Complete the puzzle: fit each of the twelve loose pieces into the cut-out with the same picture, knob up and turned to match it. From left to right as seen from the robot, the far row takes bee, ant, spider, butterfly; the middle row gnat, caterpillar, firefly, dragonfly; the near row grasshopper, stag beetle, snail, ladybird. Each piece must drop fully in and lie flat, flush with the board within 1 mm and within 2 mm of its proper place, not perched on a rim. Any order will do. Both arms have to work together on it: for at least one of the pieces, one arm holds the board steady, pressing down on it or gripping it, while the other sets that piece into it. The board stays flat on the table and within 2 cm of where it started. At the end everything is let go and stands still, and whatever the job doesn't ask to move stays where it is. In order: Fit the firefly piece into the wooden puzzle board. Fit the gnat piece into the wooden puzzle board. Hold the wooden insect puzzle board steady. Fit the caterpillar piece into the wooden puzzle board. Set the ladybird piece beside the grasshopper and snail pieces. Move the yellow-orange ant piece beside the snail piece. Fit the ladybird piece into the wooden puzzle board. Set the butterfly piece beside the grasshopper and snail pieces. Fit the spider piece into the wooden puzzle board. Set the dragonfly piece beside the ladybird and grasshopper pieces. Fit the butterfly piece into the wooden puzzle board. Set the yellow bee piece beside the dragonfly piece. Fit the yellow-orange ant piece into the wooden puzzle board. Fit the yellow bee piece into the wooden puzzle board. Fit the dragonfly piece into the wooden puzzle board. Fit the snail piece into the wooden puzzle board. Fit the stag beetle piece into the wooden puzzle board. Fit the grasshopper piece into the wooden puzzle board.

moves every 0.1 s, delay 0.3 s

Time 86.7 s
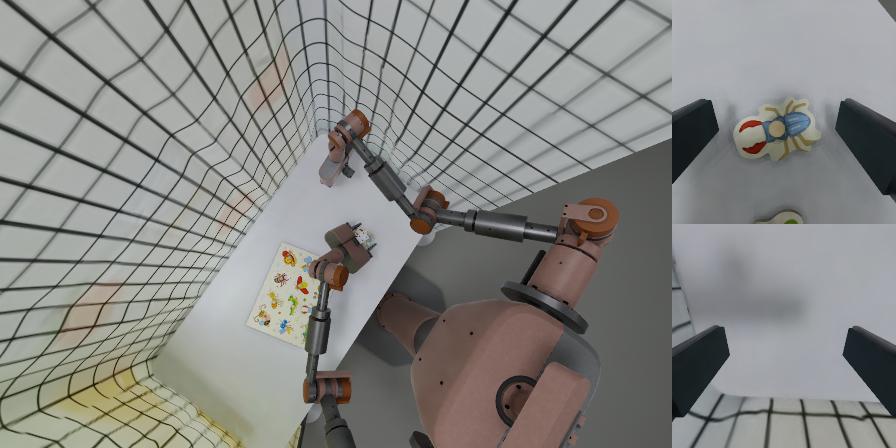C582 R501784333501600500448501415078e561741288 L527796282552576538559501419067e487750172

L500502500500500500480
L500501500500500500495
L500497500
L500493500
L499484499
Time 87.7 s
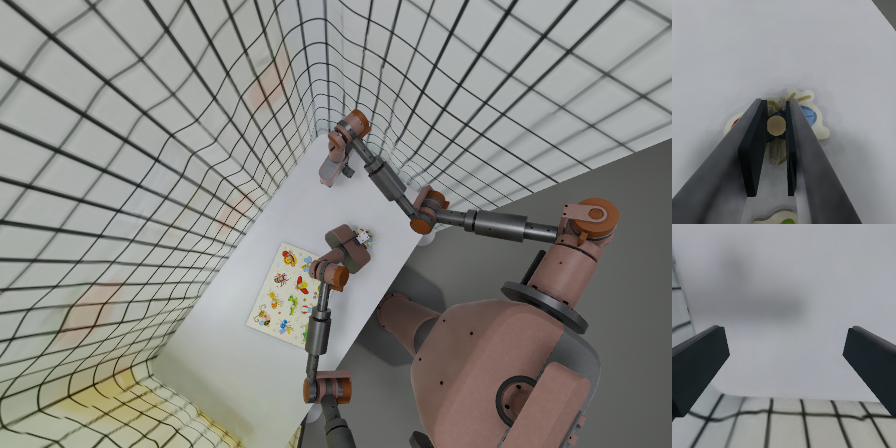C582 R501784333501600500448501415078e561741288 L527793281552576539560500420011e486751170

L455502439500486500490
L452502437500485500490
L451502436500485501490
L451502436500485501490e502513428
L456500440500486500490e507509433
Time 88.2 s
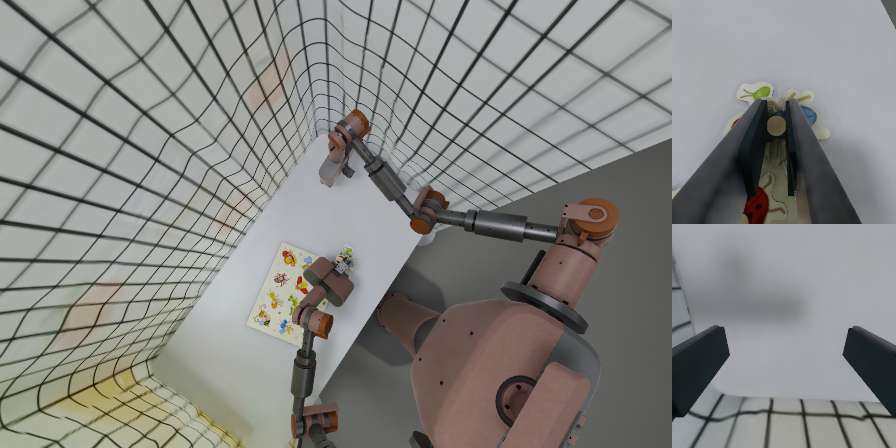C582 R501784333501600500448501415078e561741288 L508791257542576550576500435011e478761143

L458501443500486500490
L468503457500489501490
L479505470500493500490
L489508485500497500490
L498511495
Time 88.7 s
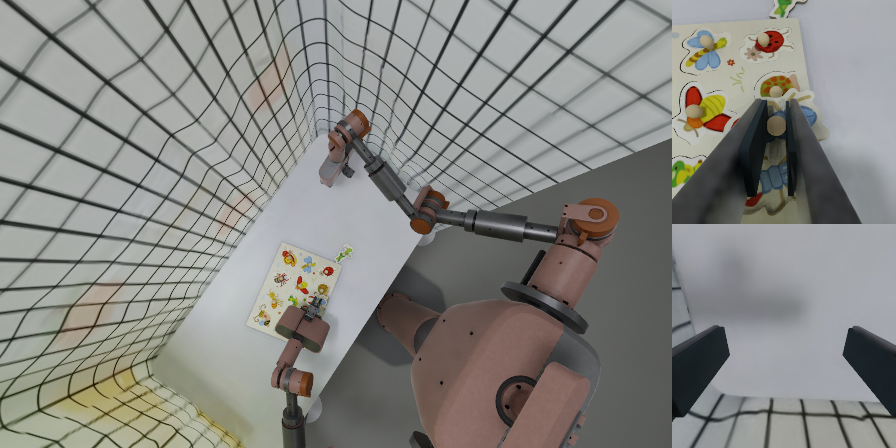C582 R501784333501600500448501415078e561741288 L484792227527576559590500457011e478765110

L499508499
L500505500
L500502500
hold
hold
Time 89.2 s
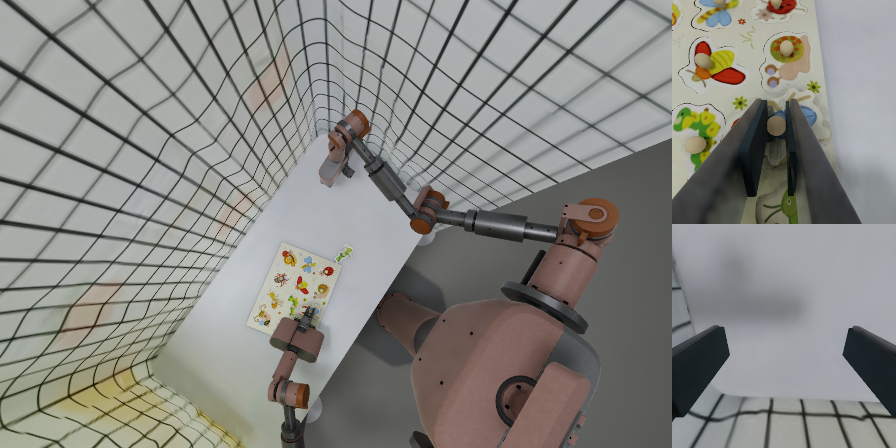C582 R501784333501600500448501415078e561741288 L481795221525576560592501461011e479765101

hold
L500503499
L500506498
L501508498
L501508499
L500505500
hold
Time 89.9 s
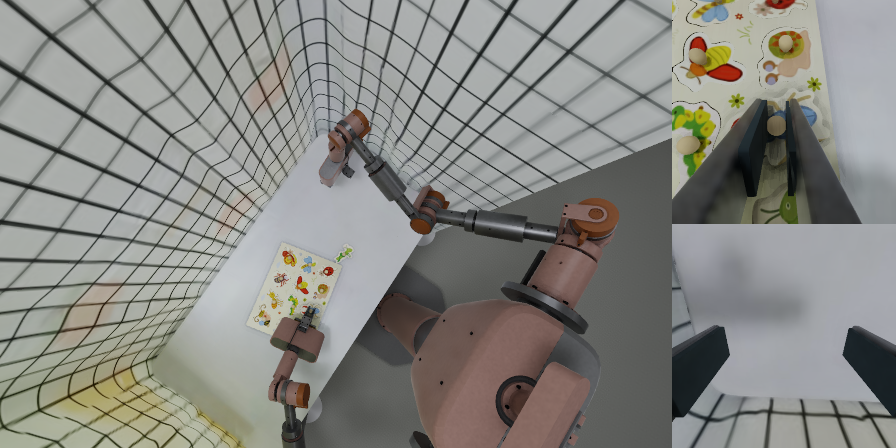C582 R501784333501600500448501415078e561741288 L481796221525576560592501461011e480766100

hold
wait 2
L500499499499501500490
L499497498
L499498499
L499500499
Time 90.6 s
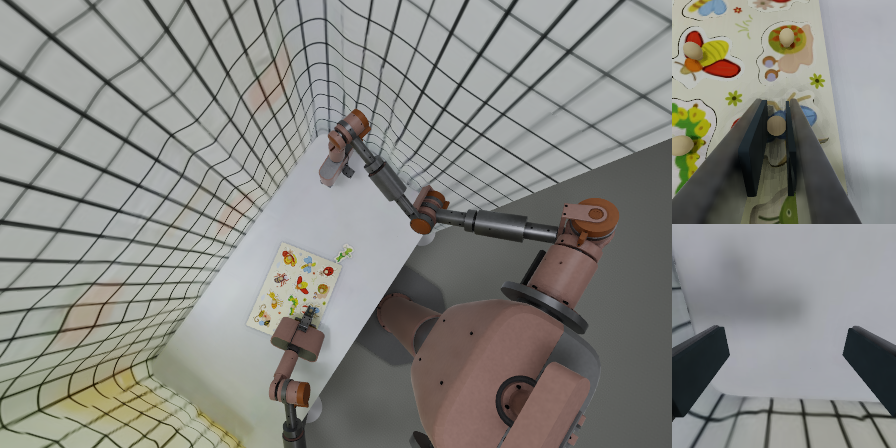C582 R501784333501600500448501415078e561741288 L481798221525576561592501461011e481766100

L500501499
L500502500
hold
hold
hold
hold
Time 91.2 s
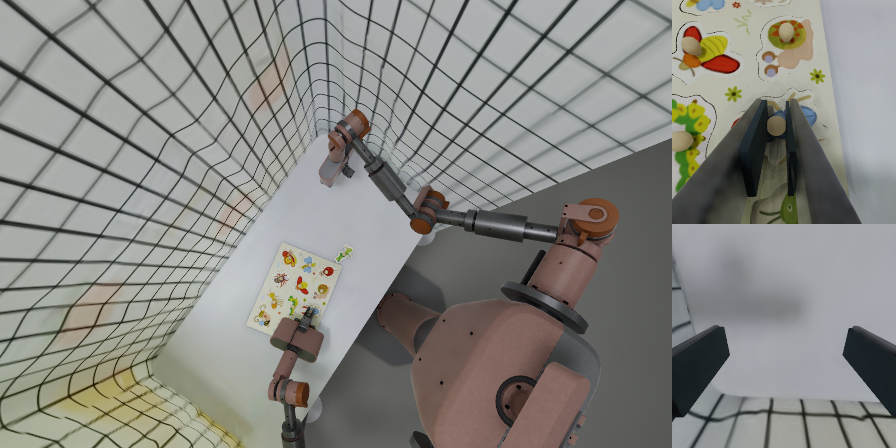C582 R501784333501600500448501415078e561741288 L481798220525576560592500461011e480766100

L501497500500501500540
L500494500500501500540
L501488502500501500540
L503482504499502500529
L511487517497510502516
L517493529495517503500
L526497542493524505500
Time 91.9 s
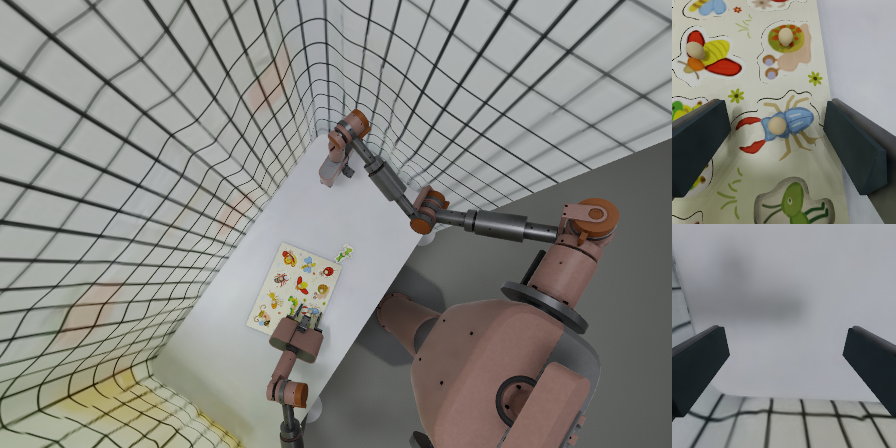C582 R501784333501600500448501415078e561741288 L480796220526577558591500459067e478764103

L532498552492530507500
L534499557492532508500
L533497560493532509500
L534498556494531510500e521465596
L533498554495529510500e533463589
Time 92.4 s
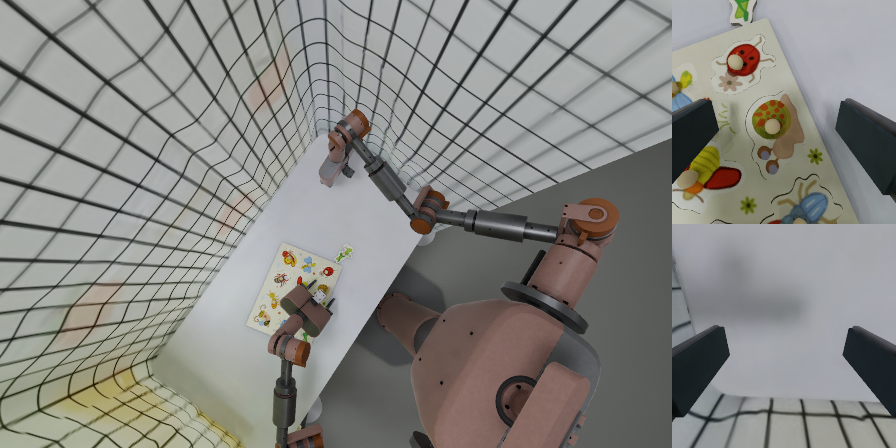C582 R501784333501600500448501415078e561741288 L495793242539586532562501422077e470754139

L525499540497521507500
L519502527498513505500
L508506514499506502500
L503510505
L501508501
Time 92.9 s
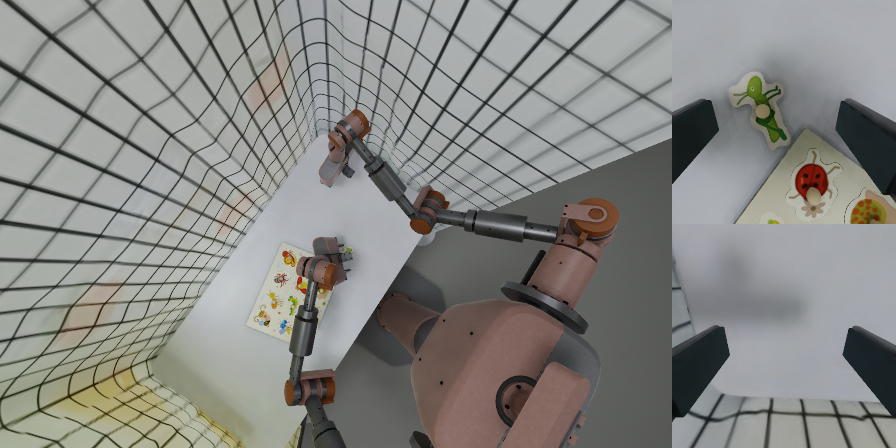C582 R501784333501600500448501415078e561741288 L509793264536593509523501403077e477739175

L501505500e507506501
L500502500e507505501
hold
hold
hold
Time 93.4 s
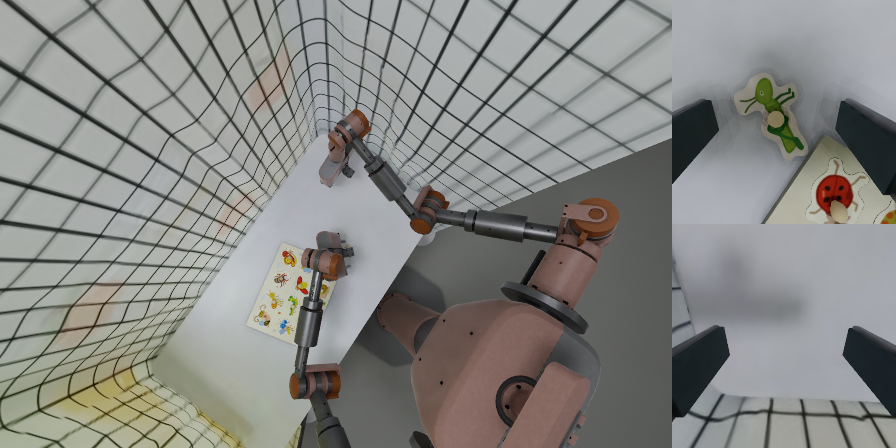C582 R501784333501600500448501415078e561741288 L509796266534594507520501402077e480737180

hold
L501507501500501501460
L501514501500501501460
L501510500500500500460
L500505500500500500465
L500502500500500500480
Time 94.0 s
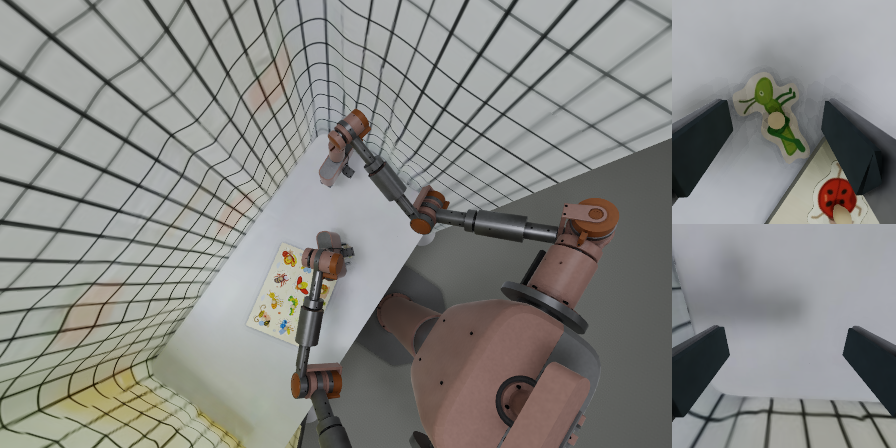C582 R501784333501600500448501415078e561741288 L509799266534594507519501402041e481738180

L500500500500500500495
L500497500
L500493500
L499485499
L498478497500499500490
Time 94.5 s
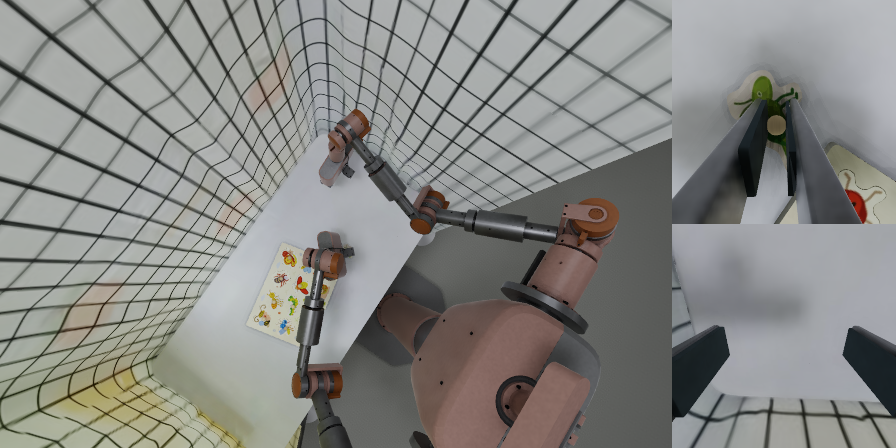C582 R501784333501600500448501415078e561741288 L509800266534594507519501402011e481738179

L492482485500494500490
L486490473500491500490
L477496456501487500490
L470500443500482500490e484538437
L468501437500480500490e490538432
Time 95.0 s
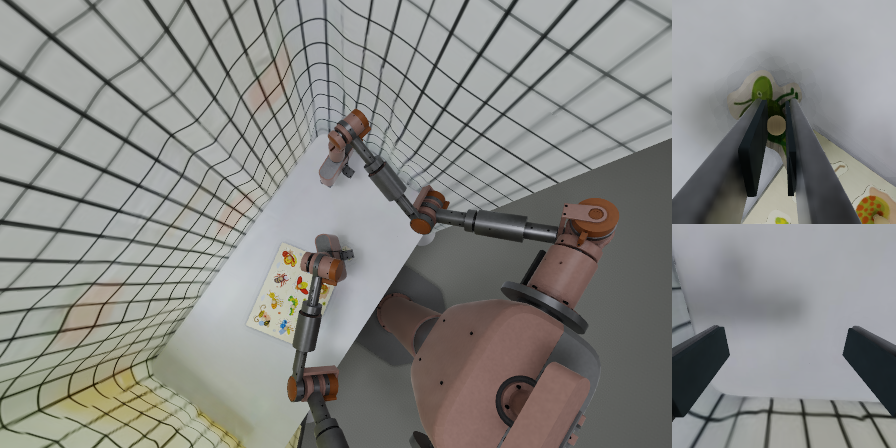C582 R501784333501600500448501415078e561741288 L508792262533594509525500403011e478740175

L467502436501480500490
L467501436501480500490
L467501435500480500490
L468502437500481500490e503516433
L469501440500482500490e507512436
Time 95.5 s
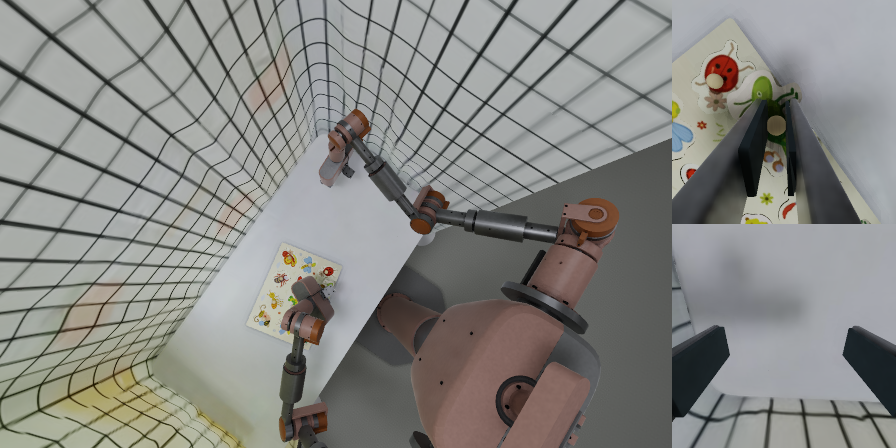C582 R501784333501600500448501415078e561741288 L493792233529594520556500417011e471755144

L478503456500486500490
L485504470500491500490
L492507485500495500490
L498510495
L500509498
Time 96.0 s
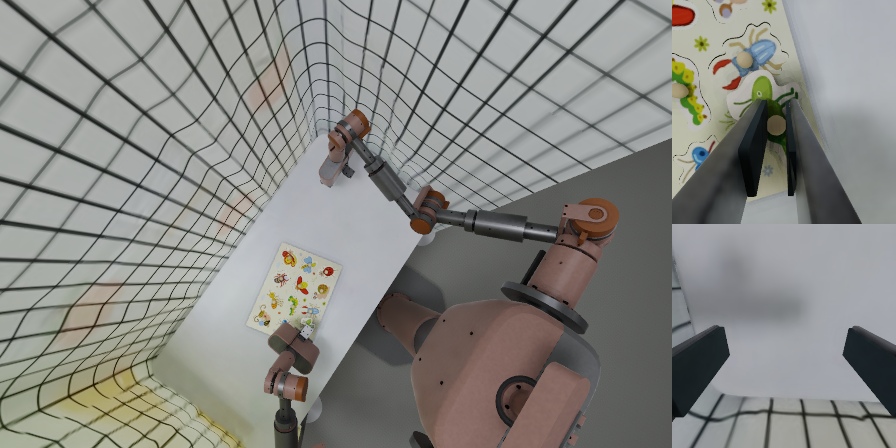C582 R501784333501600500448501415078e561741288 L478793205522594528579500438011e472762114

L500505499
L500502500
hold
hold
hold
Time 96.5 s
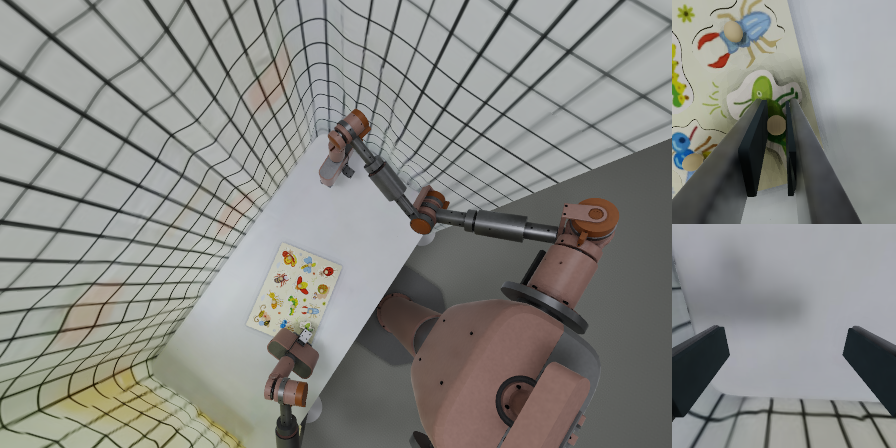C582 R501784333501600500448501415078e561741288 L478796203521593529580500441011e474763109

L500503499
L500506497500502500490
L499507498
L500507499
L500504500
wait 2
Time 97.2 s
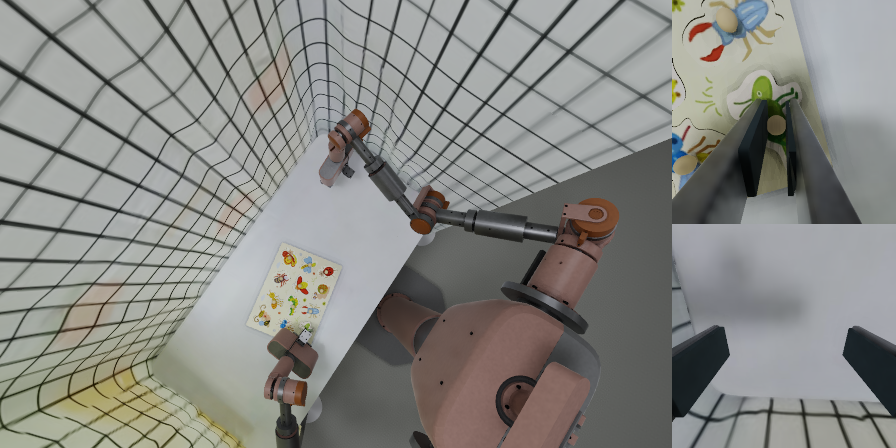C582 R501784333501600500448501415078e561741288 L477798202521593529580500439011e474763108

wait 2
L500497500500500500540
L500494500500500500540
L499485502500500500540
L499478505500500500529
L494470518501500500517
